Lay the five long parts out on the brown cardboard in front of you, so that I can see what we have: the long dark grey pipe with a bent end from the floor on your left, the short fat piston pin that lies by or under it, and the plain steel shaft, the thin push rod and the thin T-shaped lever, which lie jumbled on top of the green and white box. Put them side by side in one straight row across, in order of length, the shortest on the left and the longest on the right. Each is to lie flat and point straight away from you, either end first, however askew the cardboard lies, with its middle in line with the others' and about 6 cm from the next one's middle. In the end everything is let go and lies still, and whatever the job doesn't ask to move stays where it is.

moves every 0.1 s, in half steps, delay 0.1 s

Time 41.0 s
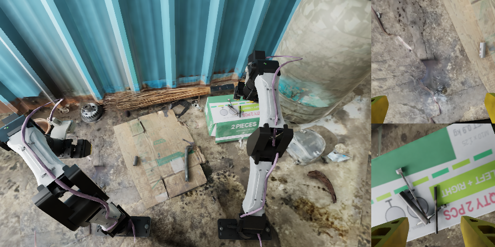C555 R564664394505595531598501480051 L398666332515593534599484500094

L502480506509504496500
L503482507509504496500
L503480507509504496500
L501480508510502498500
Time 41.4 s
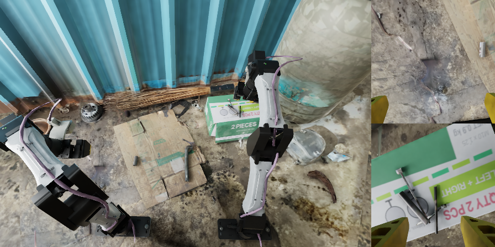C555 R564664394505595531598501480051 L398665332516593534599483499094

L502482506508502499500
L503490503
L503494501
L501496502
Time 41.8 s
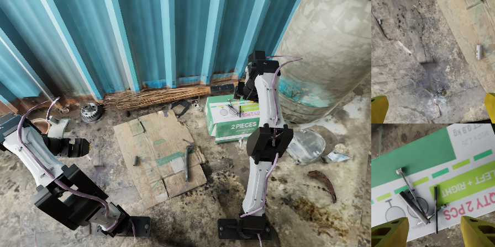C555 R564664394505595531598501480051 L398663332518591537598482498094

hold
hold
hold
hold
R501518508498500501482
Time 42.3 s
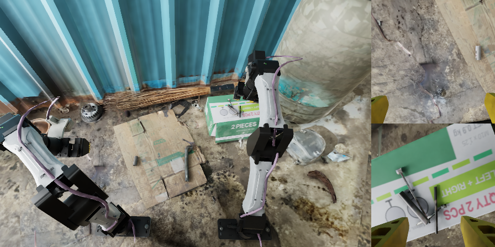C555 R564664394505595531598501480051 L398663333518591538598482497094

R503536518496500500482
R503556518489500500481
R502566516487500501490
R501560508486500501495
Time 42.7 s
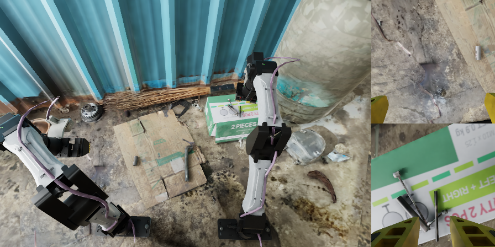C555 R564668396505596528598501480027 L398663333518591538598482497094

R501538504491500499500
R501532502494500500500
R500528500
R502530499
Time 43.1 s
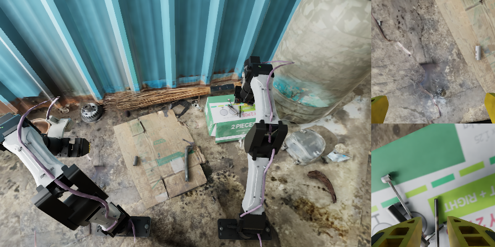C555 R564674397504597524598500480024 L398663333518591538598482497094

R499528498
R500518500500500500500
R500506500
R500500500
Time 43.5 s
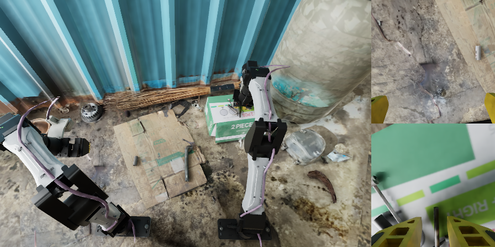C555 R564681397504598521598500480024 L398663333518591538598482497094

R499500498502500499500
hold
hold
hold
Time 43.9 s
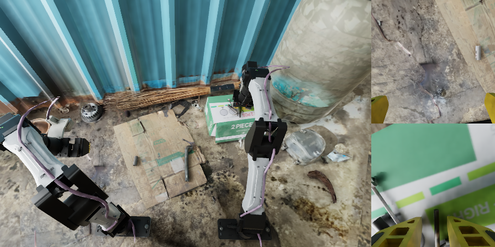C555 R564681397504598521598500480024 L398663333518591538598482497094

hold
hold
hold
hold
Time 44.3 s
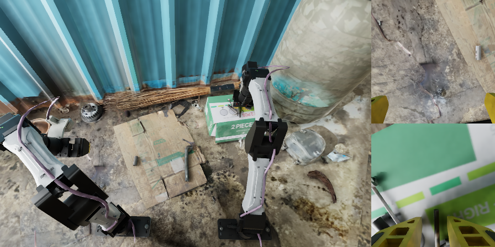C555 R564681397504598522598500480024 L398663333518591538598482497094

hold
hold
hold
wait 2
R501500497500500500476
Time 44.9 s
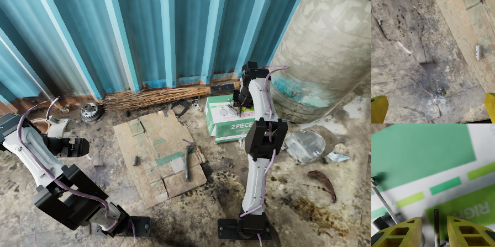C555 R564681397504597522598500480024 L398663332518591537598482497094

R501500497500500500476
R496498500499500503491
R496500500
R496498500
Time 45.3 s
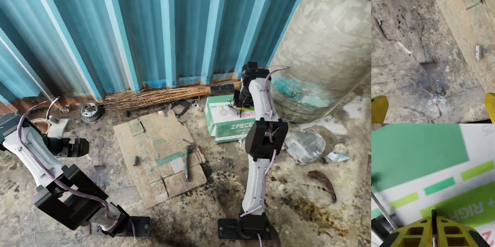C555 R565681397507597522598498480004 L398663332518591537598482497094

hold
R499490503
R499484503
R500456500506500500498
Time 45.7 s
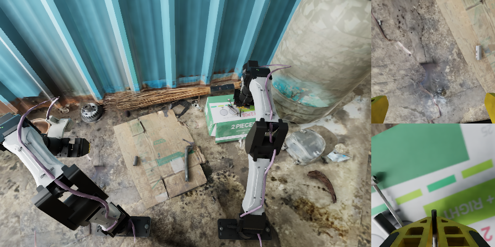C555 R565679397505597523598499480004 L398663332518591537598482497094

R499432496513500499498
R500446494510500498498
R500454494508500499498
R500464496506500500498
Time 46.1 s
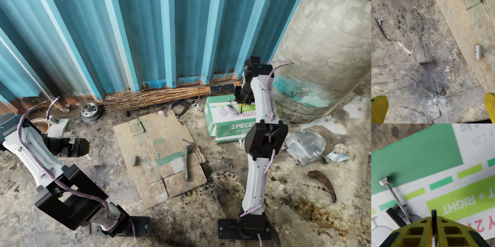C555 R565674397505597525598500480004 L398663332518591537598482497094

R500468496506500500498
R501472497506500500498
R501480497
R501480497
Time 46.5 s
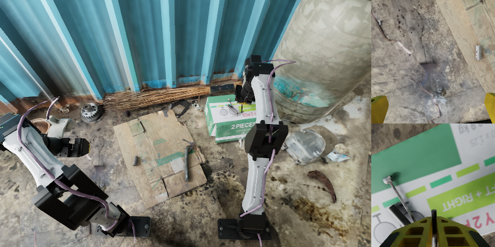C555 R565672397505596526598500480004 L398663332518591537598482497094

R501480497
R501482497
R499490498
hold
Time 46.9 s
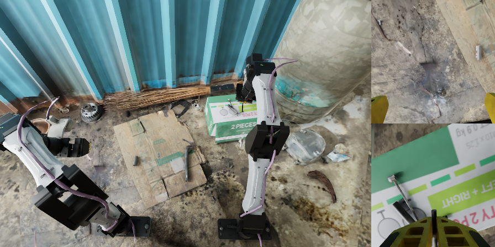C555 R564669397505596529598500480004 L398663332518591537598482497094

R500508500
R501510502
R501508502
R501506502
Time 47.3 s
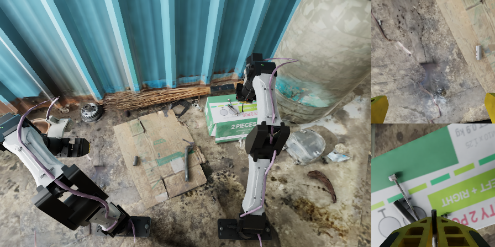C555 R564669397505596528598500480004 L398663332518591537598482497094

R501506502
R501506502
R501504502
R499504503
R499504503
R501504502
hold
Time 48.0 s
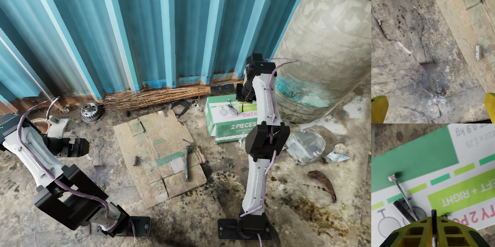C555 R564669397505596528598500480004 L398663332518591537598482497094

hold
hold
hold
R481498490
R460496479
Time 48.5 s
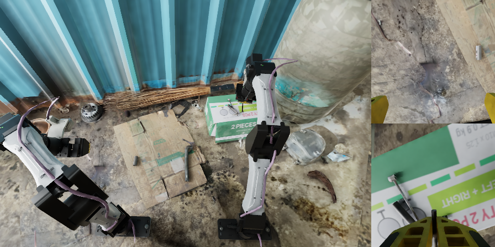C555 R564670397505596528598500480004 L398663332518591537598482497094

R437488467
R419468463508498499498
R417458464513498499498
R446462478513500499498
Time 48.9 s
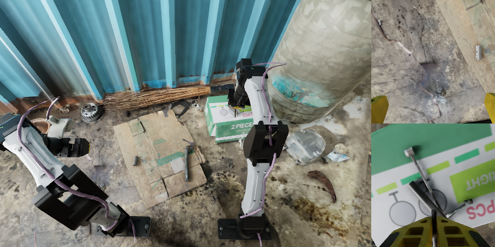C555 R554672390504597524599500483004 L398663332518591537598482497094

R451474479510502498498
R447484476507504497498
R436490463505502496498
R444484473506502498498
